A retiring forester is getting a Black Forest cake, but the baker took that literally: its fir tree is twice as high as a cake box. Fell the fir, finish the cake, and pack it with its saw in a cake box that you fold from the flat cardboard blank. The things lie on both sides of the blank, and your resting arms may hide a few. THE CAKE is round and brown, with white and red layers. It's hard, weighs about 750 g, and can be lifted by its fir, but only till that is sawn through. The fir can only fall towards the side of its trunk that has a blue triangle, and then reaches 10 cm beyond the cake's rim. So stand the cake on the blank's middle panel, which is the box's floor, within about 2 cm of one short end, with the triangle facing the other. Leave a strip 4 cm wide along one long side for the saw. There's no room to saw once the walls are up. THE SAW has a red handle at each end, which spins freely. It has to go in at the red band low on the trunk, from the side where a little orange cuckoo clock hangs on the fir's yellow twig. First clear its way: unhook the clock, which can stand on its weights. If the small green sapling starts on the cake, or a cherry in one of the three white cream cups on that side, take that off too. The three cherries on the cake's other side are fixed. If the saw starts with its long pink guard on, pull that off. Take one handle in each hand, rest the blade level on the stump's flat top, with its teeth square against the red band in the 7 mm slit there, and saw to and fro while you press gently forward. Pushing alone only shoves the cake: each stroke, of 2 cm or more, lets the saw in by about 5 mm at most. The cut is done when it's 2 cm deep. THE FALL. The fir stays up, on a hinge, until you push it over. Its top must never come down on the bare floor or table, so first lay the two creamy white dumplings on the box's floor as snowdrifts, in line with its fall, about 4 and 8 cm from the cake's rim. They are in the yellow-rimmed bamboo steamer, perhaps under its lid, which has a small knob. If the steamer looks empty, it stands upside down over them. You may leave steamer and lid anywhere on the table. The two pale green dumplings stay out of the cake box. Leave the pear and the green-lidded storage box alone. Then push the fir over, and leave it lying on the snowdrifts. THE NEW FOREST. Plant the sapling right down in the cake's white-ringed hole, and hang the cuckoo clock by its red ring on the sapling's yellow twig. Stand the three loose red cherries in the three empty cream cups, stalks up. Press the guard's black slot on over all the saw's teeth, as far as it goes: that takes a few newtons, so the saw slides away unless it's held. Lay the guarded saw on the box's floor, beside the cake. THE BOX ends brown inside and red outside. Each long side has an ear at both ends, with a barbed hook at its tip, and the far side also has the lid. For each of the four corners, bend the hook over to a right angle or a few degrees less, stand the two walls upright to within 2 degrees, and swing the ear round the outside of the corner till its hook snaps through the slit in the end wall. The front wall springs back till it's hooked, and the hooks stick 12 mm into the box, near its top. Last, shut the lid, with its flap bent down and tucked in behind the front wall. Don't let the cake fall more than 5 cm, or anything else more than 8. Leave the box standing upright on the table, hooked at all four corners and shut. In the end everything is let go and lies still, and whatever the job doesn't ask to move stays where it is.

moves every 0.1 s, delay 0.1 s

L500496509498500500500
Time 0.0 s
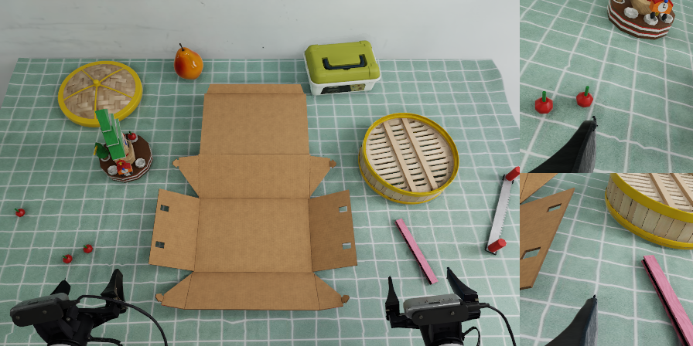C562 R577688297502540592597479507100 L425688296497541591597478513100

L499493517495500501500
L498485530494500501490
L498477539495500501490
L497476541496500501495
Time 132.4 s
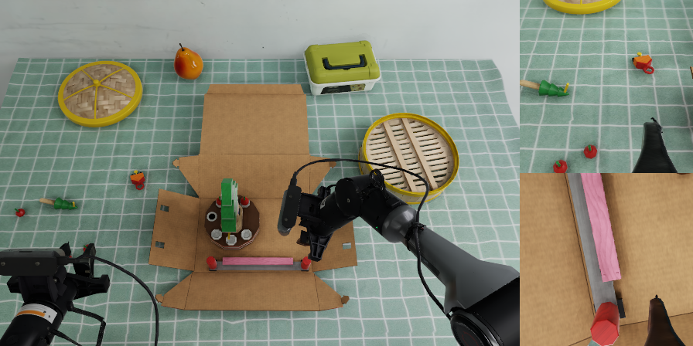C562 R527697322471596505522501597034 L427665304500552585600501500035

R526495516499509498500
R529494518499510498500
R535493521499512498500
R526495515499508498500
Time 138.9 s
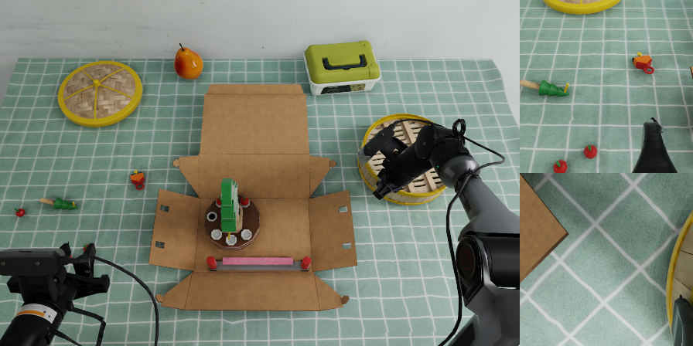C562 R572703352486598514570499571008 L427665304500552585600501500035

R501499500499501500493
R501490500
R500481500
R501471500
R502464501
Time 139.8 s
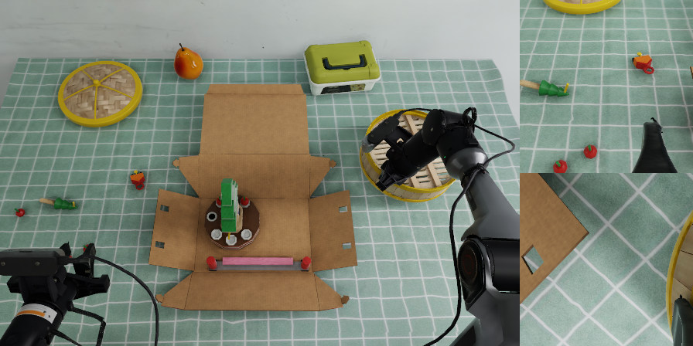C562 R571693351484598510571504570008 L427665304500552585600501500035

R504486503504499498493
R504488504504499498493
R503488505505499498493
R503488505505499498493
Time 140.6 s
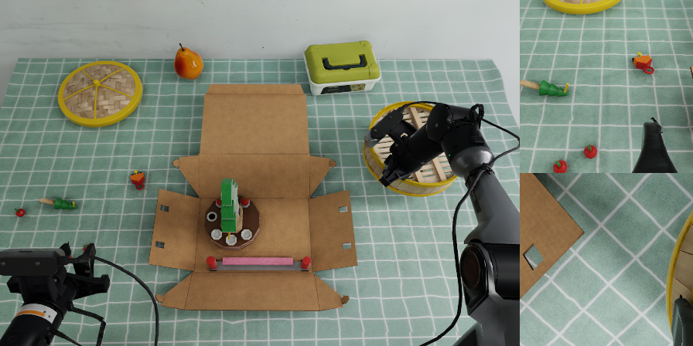C562 R572689352485598513571501570008 L427665304500552585600501500035

hold
hold
hold
R508501494500503500493
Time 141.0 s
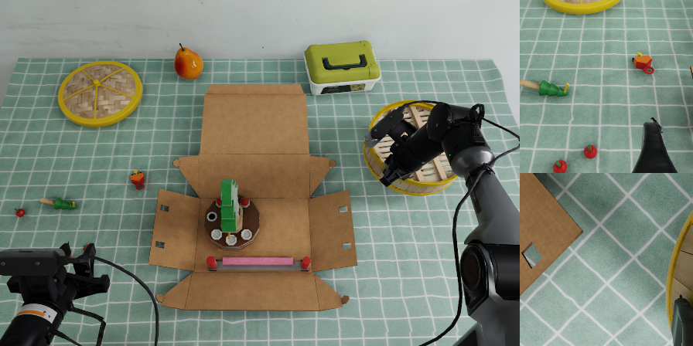C562 R572689352486598513571501571008 L427665304500552585600501500035

R516502488500506500493
R527503480500510500493
R533504475500513500493
R530504478500513500493
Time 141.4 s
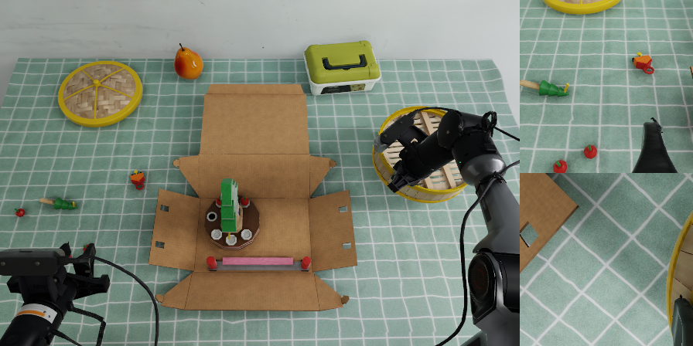C562 R577689347487598514575501566008 L427665304500552585600501500035

R530504477500513500493
R531504476500514500493
R529504477500513500493
R530504476500513500493
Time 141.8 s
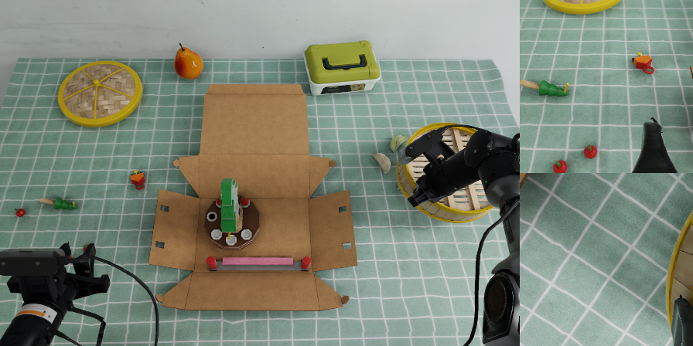C562 R587689338489598516583500555008 L427665304500552585600501500035

R531504475501513500493
R529504477500512500493
R530504476500512501493
R531504475500513501493
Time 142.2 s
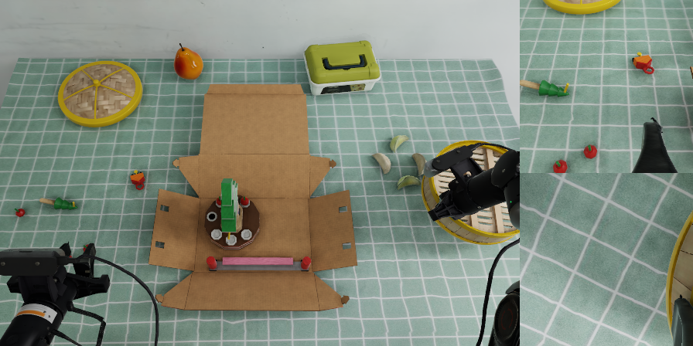C562 R597689330492598517590500543008 L427665304500552585600501500035

R525504479500511500493
R521507483501510501493
R519510485501508501493
R517516487500507501493
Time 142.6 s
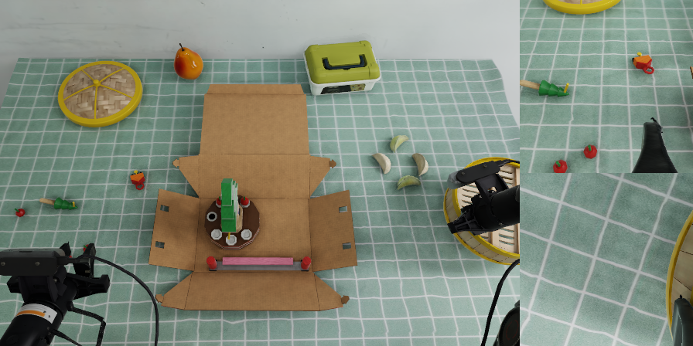C562 R606690323494598518595499533008 L427665304500552585600501500035

R513519490500506501493
R507515495501504501493
R503516498501503501493
R501518500
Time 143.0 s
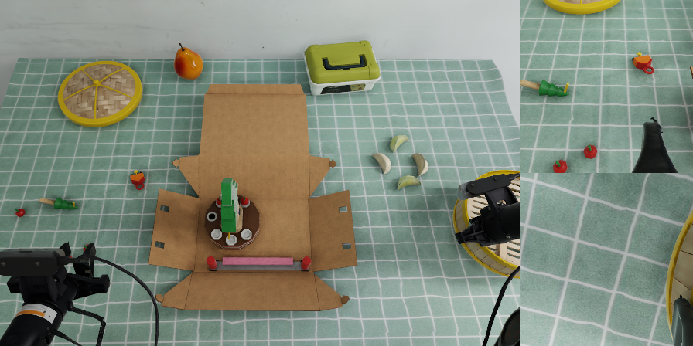C562 R610694319496598519596499528008 L427665304500552585600501500035

R501519500
R501517500
R500516500499502502493
R499515500499502502493
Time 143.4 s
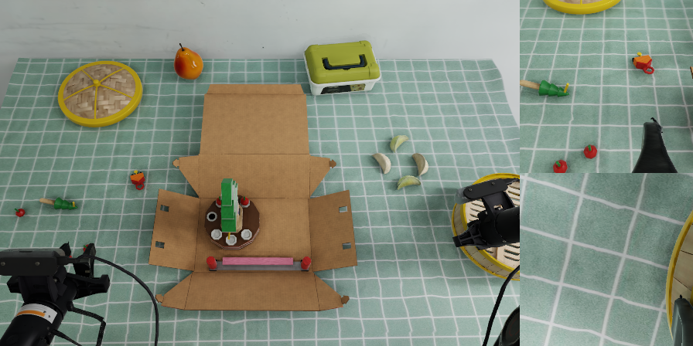C562 R610697319497598520596498528008 L427665304500552585600501500035

R499516500499502502493
R499516500499502502493
R499515500
R499512500
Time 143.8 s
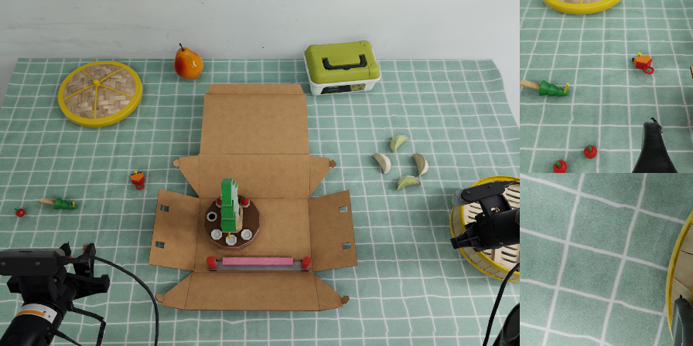C562 R610700319497598520596498527008 L427665304500552585600501500035

R499510500
R498508500
R498507499
R498507499
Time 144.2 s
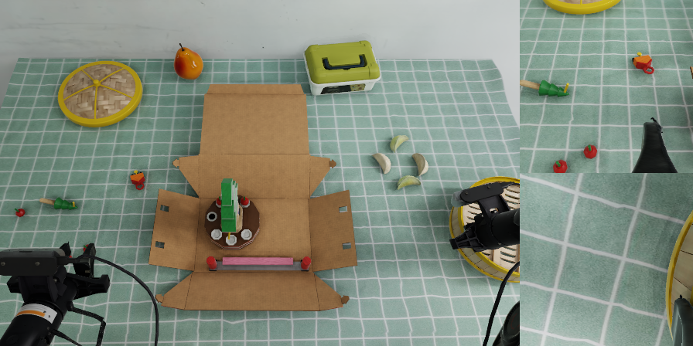C562 R610701319497598520596498527008 L427665304500552585600501500035

R498507499
R499506499
R499504500
hold
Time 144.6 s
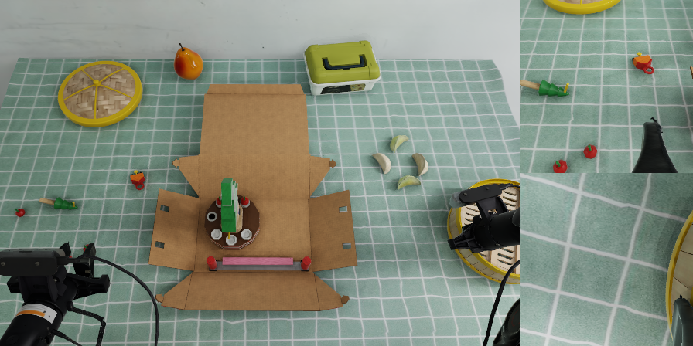C562 R610703319495598519596499526008 L427665304500552585600501500035

hold
R500501499500500500523
R500501499500500500523
R499501499499500501516
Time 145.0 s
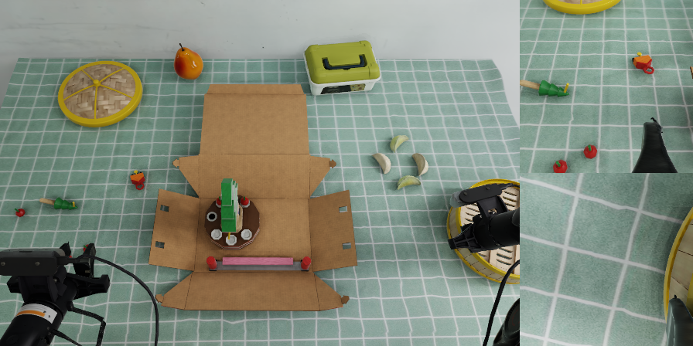C562 R610703319496598520597499526022 L427665304500552585600501500035

R498501498
R498501497
R498501498
R499501498
R499495497
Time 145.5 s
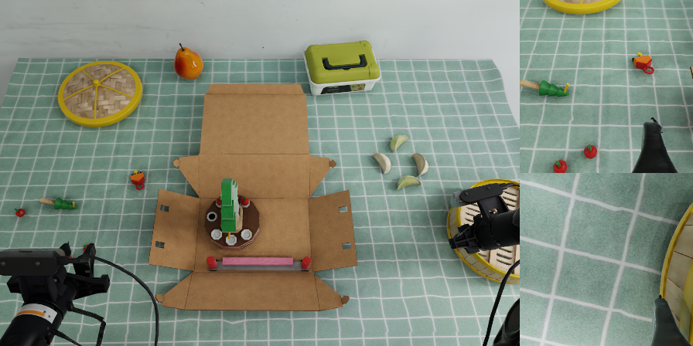C562 R611703319496598520597498526030 L427665304500552585600501500035

R500490497
R500481495
R501474494
R502474494
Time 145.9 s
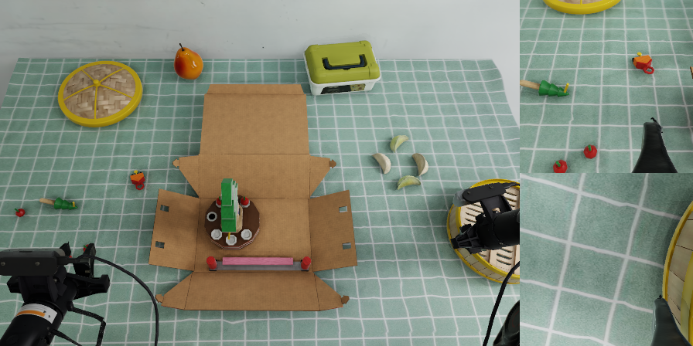C562 R610700318494598519597501526030 L427665304500552585600501500035

R502478495
R502486496
R502492497
R502496498
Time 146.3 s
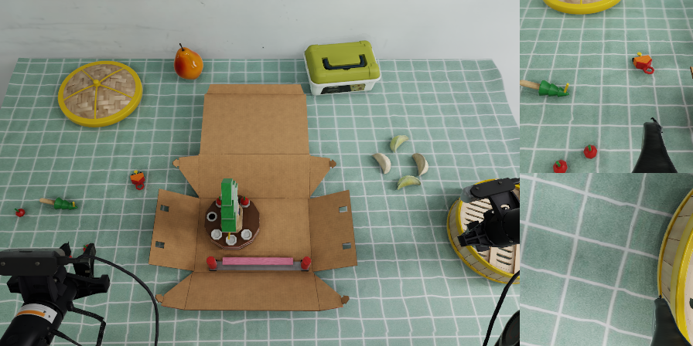C562 R610694318494598519597501526030 L427665304500552585600501500035

R502496499
R502496499
R502497499
R501498499
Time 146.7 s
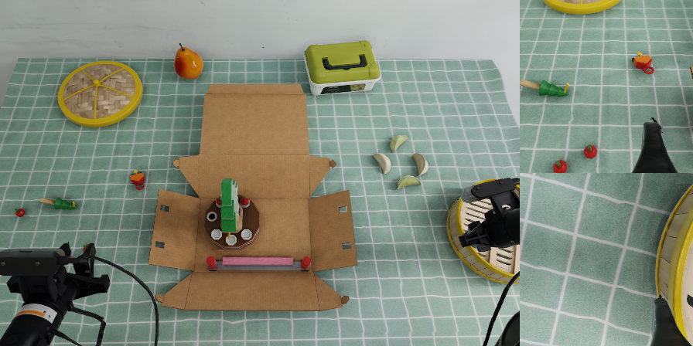C562 R611693317494598519597500526030 L427665304500552585600501500035

hold
hold
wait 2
R495501508
R490501516500499500500
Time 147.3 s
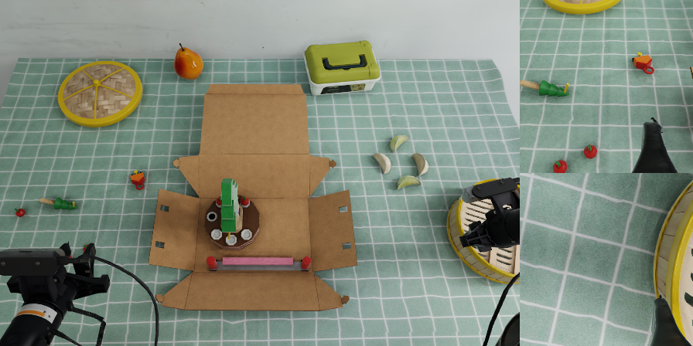C562 R611693317495598520597500526030 L427665304500552585600501500035

R484502527500498500500
R479504534499497501505
R481505532499497501505
R480505533499498501505
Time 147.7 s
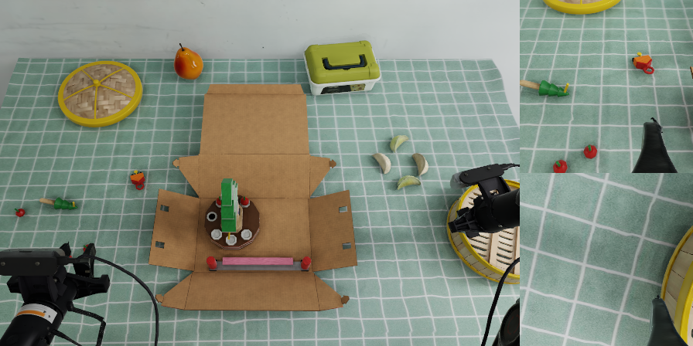C562 R606692325495598520596500528033 L427665304500552585600501500035

R479506535499498501500
R478506537499498501500
R477506537499497501500
R476506537
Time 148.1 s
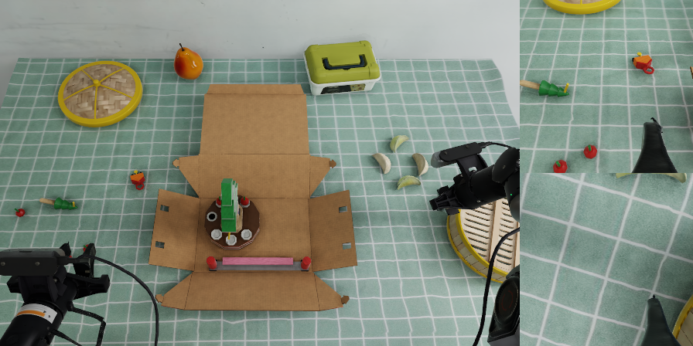C562 R600693337494598520595500530037 L427665304500552585600501500035

R476506536499497500500
R476506536499498500507
R476506536499497500507
R476506535
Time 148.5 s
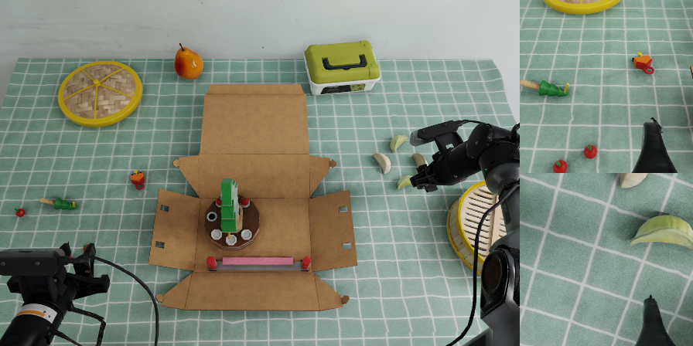C562 R593694350494598520594499533042 L427665304500552585600501500035

R483506522
R485506519
R486506518499498500500
R487506519
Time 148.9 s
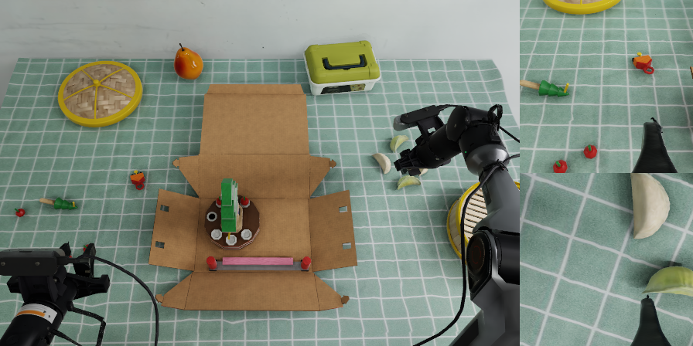C562 R587694359493598520594500534043 L427665304500552585600501500035

R487506516
R488506514
R491505510
R493505508499499500505
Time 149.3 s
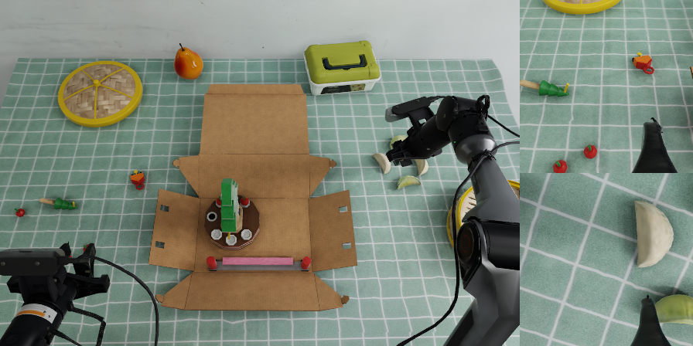C562 R584695364493598520594499535043 L427665304500552585600501500035

R493505507499499500505
R493506507
R492506507
R492506507
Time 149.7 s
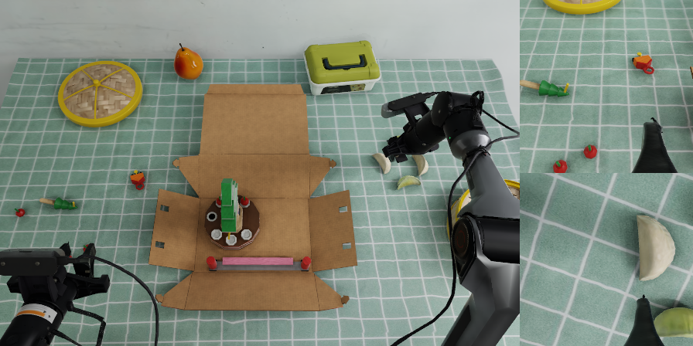C562 R583695367493598520594499535048 L427665304500552585600501500035

R494505505
R496505503
R497505501
R497505501
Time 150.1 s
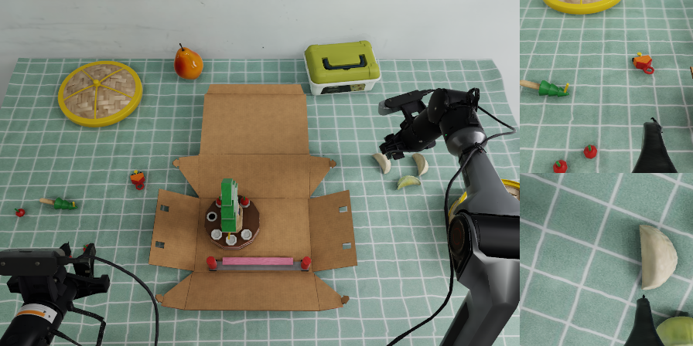C562 R582695368493598520594499535048 L427665304500552585600501500035

R497505500
R497505500
R498505500
R499503500
hold
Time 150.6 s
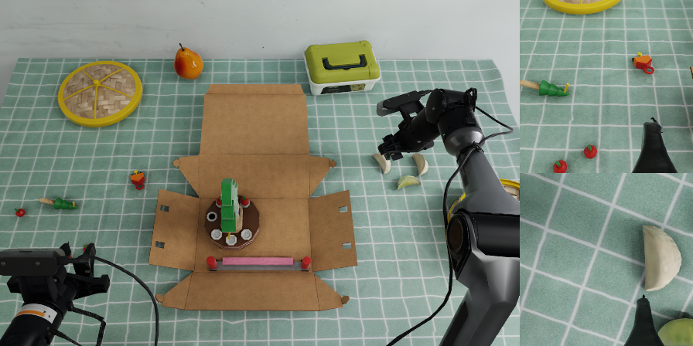C562 R581696368493598519593500536048 L427665304500552585600501500035

hold
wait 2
R499506503500497500500
R499512505500495500500
R498522508500494500500
